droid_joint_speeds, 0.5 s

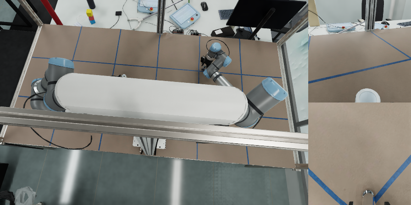R joints 57 -65 76 -73 126 91, 618 -442 50, 0 0 -100, -77 -64 0, 49. L joints -12 -95 -94 -164 -46 -48, 435 275 82, 82 -31 -47, -35 -94 0, 71. Camera -266 -24 1541, 32 1 -95, 8 -100 2

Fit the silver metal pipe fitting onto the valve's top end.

[0.00, 0.00, 0.00, 0.00, 0.00, 0.00, 0.42, -0.01, -0.02, 0.03, -0.01, -0.01, 0.00, 0.19]
